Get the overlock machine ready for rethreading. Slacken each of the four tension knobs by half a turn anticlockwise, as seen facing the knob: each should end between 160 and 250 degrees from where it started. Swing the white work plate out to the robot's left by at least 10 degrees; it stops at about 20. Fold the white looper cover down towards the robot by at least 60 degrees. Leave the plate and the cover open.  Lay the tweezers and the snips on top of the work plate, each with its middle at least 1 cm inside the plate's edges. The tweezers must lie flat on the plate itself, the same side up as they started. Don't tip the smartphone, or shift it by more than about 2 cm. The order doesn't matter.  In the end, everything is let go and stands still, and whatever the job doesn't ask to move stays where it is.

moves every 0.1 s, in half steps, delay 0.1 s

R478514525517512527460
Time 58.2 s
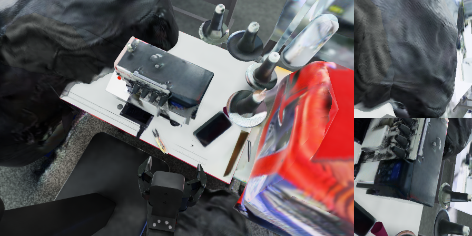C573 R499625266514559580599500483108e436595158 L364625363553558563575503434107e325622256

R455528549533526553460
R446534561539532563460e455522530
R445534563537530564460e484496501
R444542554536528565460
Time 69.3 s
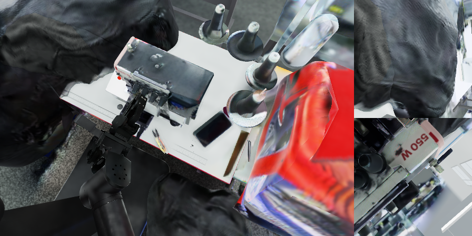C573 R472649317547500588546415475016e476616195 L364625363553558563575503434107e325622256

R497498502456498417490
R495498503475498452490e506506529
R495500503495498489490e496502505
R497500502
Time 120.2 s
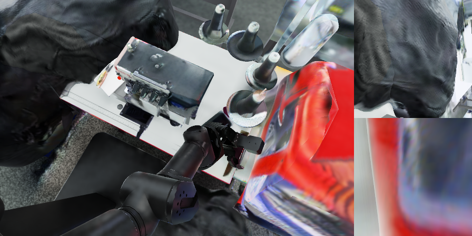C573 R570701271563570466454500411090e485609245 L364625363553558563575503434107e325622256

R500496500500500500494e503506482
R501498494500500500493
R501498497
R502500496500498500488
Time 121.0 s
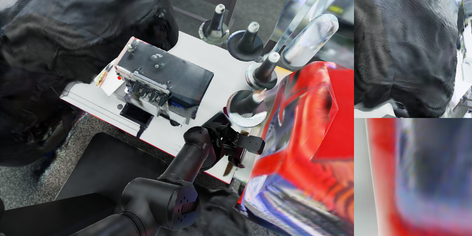C573 R570700271563570467454500411080e486610242 L364625363553558563575503434107e325622256

R499498498
R500492500
R502486499
R503480501
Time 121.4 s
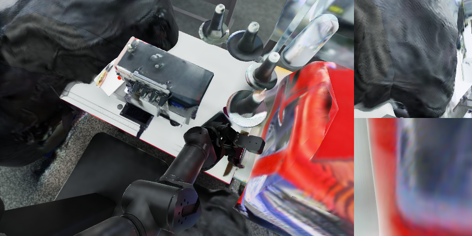C573 R569699271562571466454499411080e486611240 L364625363553558563575503434107e325622256

R493476507
R483476511
R489484509
R500492504
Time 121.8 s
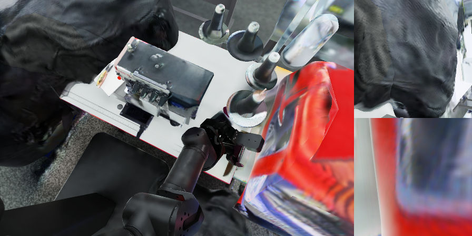C573 R566696272562571467454499411080e486612235 L364625363553558563575503434107e325622256

R506494501
R506494501
R506494501
R506494501
R504496500
R504496500
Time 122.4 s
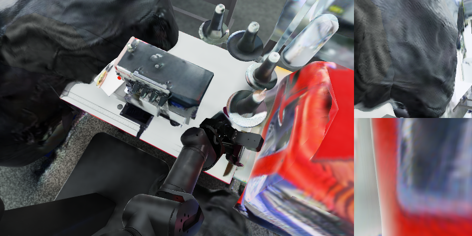C573 R567695272563571467454499411080e486612234 L364625363553558563575503434107e325622256

R502498499
hold
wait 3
R477496498500494500490
R457490496500488500490
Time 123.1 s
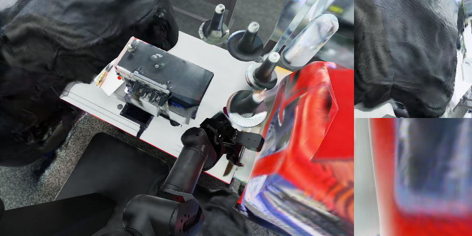C573 R566694273563570468455499411080e486613230 L364625363553558563575503434107e325622256

R432498493500480500490
R418502489500476500490
R414514487500476500490
R423520486498478501490
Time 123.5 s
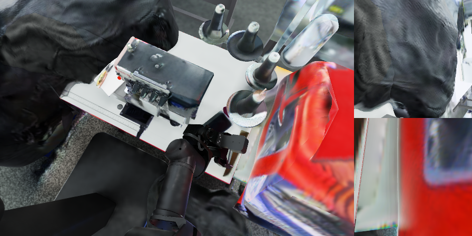C573 R551693271568570478469500405080e484616216 L364625363553558563575503434107e325622256

R444524490498484501490
R467524492500490500490e474512481
R483520496e475510494
R491516496
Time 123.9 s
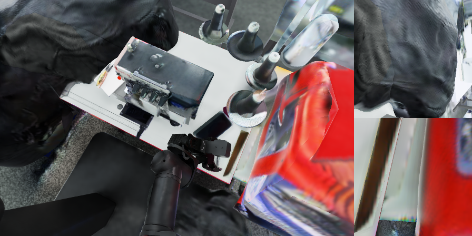C573 R543698270570570483477500403080e480618210 L364625363553558563575503434107e325622256

R501510497
R500508500
R501502502500500500514
R501500502500500500514
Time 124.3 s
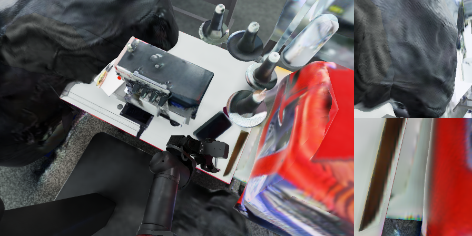C573 R543699270570570483477499403082e479618210 L364625363553558563575503434107e325622256

R500500500500500500511
R498500501
R499502503
R500502500
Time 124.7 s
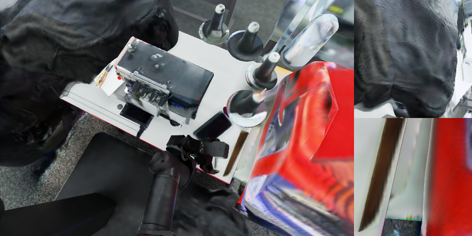C573 R543699270570570483477499403093e479618210 L364625363553558563575503434107e325622256

hold
R500484500
R500468500
R502468499499492503500
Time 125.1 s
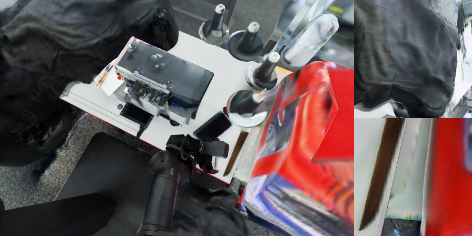C573 R543696270570570483477499403093e480617208 L364625363553558563575503434107e325622256

R499476498499482506500
R499480494494460509460
R497484495491440512460
R496486490490434514460e554436420
